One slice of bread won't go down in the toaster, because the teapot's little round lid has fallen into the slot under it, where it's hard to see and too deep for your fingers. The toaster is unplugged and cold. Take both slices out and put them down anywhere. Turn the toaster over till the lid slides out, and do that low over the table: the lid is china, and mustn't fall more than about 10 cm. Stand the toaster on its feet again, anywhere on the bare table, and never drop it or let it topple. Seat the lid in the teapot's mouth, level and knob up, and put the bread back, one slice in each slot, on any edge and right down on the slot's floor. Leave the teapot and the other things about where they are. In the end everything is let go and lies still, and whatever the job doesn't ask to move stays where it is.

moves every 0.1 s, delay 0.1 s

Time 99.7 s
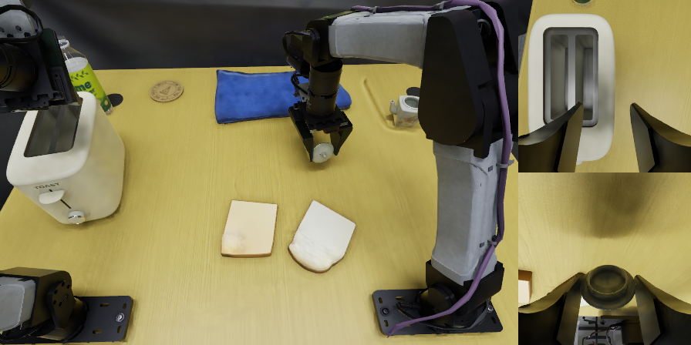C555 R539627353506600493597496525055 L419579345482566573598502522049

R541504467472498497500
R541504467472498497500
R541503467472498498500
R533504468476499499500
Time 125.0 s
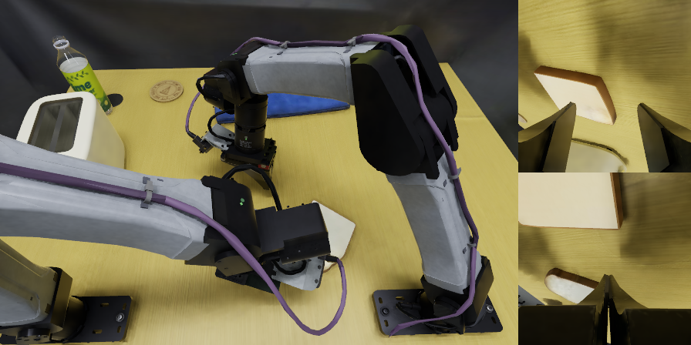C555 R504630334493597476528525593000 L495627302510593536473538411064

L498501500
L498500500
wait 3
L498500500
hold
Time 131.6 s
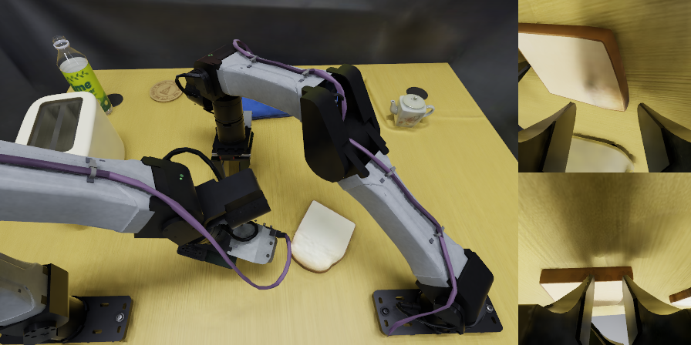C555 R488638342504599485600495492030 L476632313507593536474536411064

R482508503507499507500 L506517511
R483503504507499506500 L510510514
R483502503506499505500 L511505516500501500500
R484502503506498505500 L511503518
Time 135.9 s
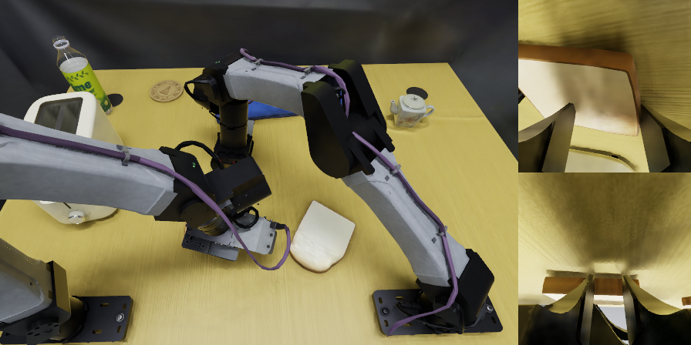C555 R485639339493597475599504488029 L476637315507595531473531409065

R492491469489496504500 L506493510525499493500
R492491470490496503500 L505493511526497492500
R491490472492497504500 L505493511526497492500
R490490473493497504500 L505493511526496491500
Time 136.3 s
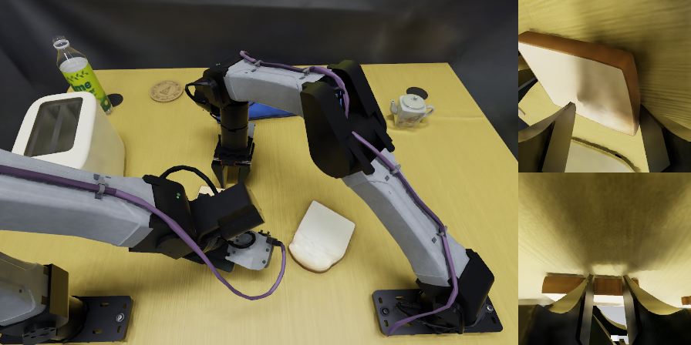C555 R486640338494596474599503488029 L476635315511588546471547417065

R490490475495496504500 L505493511526495491500
R490490477496496503500 L505493511525495490500
R490491480498496503500 L505494510525495489500
R490492482500496503500 L504494509525495489500
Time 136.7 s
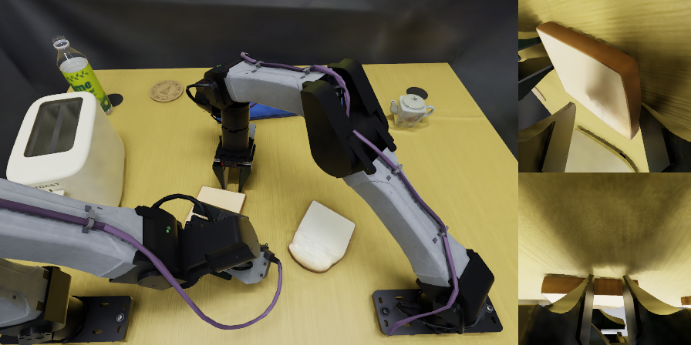C555 R487640338494596473599503488029 L476634314517574565473567431065

R491493483501496502500 L503494508524495489500
R491493485502496502500 L503494507524495489500
R491494485501496502500 L502496507517495491500
R491493489501497502500 L501497504511496494500
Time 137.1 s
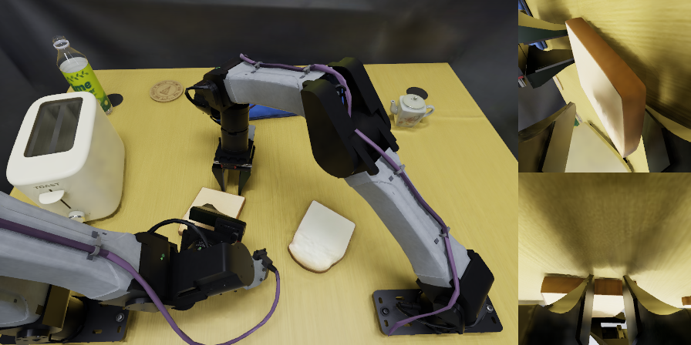C555 R486640335495596473599502490029 L477632316521558579480581446065

R492493493502498503500 L501498503506497496500
R492493495502498503500 L500499502505497498500
R492493495502498503500 L498499502505497499500
R492493495502498503500 L497499502505497499500
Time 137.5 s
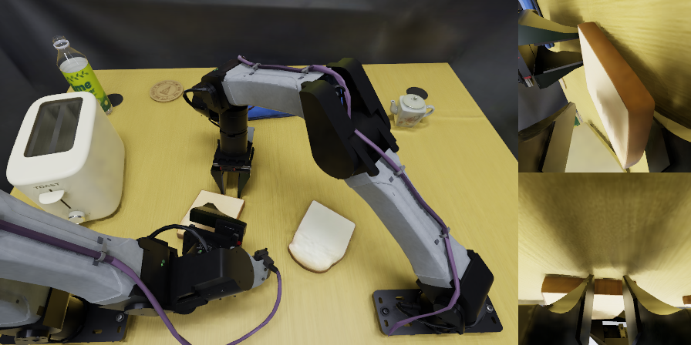C555 R486640335495596473599502490029 L478632316522556580483583446065

R492493495502498503500 L497499502505498499500
R492493495502498503500 L497499502505498500500
R492493495502498503500 L497499501505498500500
R492493495502498503500 L497499501504498501500
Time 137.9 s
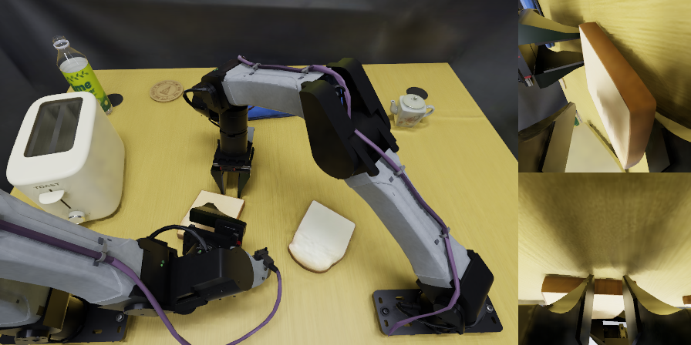C555 R486640335495596473599502490029 L478632316523556580484583447065

R492493495502498503500 L497499501504498501500
R493493498502499503500 L497499502504498501500
R495493500 L497499502504498501500
R497493503 L496499502504498501500
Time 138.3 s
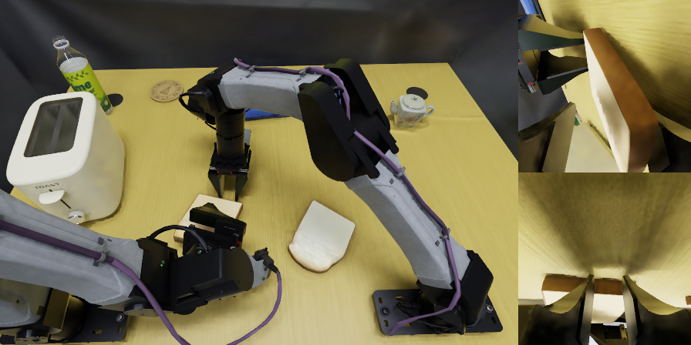C555 R485640333495596474600503492029 L478632316523556580484583447065

R498493503 L497499501504498501500
R498493503 L497499501504498501500
R498493503 L497499502504498501500
R498494503 L497499502504498501500
R498494503 L497499502504498501500
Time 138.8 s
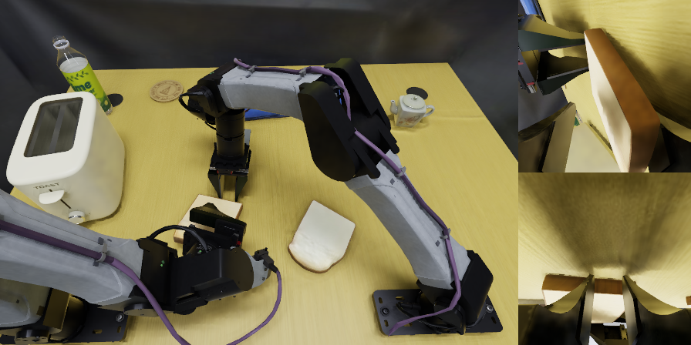C555 R485640333495596474600503492029 L478632316523556580484583447065

R498494503 L497499502504498501500
R498494503 L496499502504498501500
R498494503 L497499501504498500500
R498494503 L498499501503498500500
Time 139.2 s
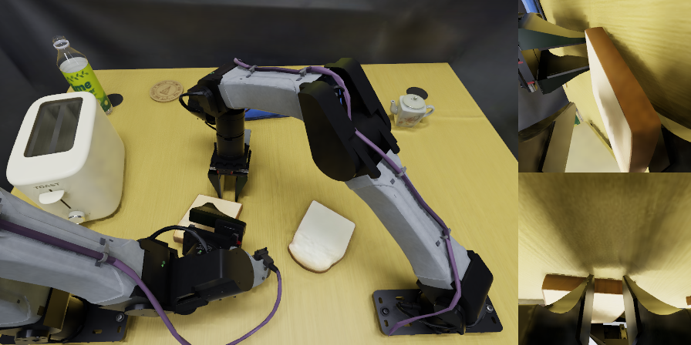C555 R485640333494596474600504492029 L478632316522555581483584448065

R499494503 L498499500503499500500
R500495502
R500496501
R501496501
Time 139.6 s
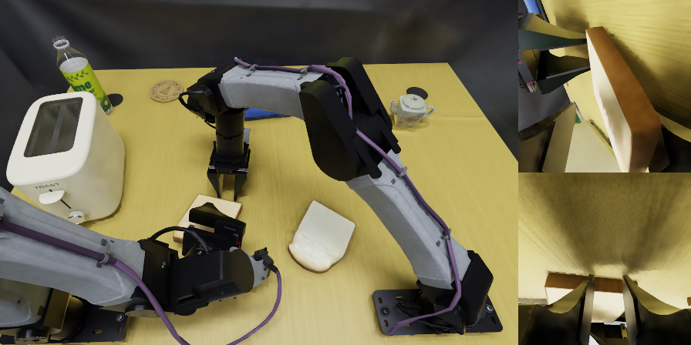C555 R484640334493597475600505492029 L478632316522554581483584448065

R501496501
R501496501
R501496501
R501496501
